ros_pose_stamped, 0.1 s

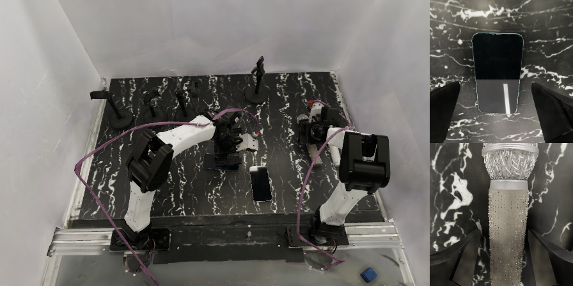R 394 -350 19, 62 8 -78, 11 -99 -1, 62. L 295 -5 62, -4 -38 -93, -100 9 0, 90. Camera -176 27 962, 51 1 -86, -2 -100 -2
right_pose: {position: {x: 0.3936, y: -0.3497, z: 0.0185}, orientation: {x: -0.942, y: -0.050, z: -0.330, w: 0.024}}
right_gripper: {position: 0.0616}
left_pose: {position: {x: 0.2947, y: -0.0047, z: 0.0623}, orientation: {x: 0.661, y: -0.725, z: 0.130, w: 0.143}}
left_gripper: {position: 0.0904}

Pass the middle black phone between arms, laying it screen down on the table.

right_pose: {position: {x: 0.3969, y: -0.3470, z: 0.0614}, orientation: {x: -0.937, y: -0.051, z: -0.345, w: 0.031}}
right_gripper: {position: 0.0618}
left_pose: {position: {x: 0.2946, y: -0.0023, z: 0.0302}, orientation: {x: 0.663, y: -0.724, z: 0.127, w: 0.140}}
left_gripper: {position: 0.0905}
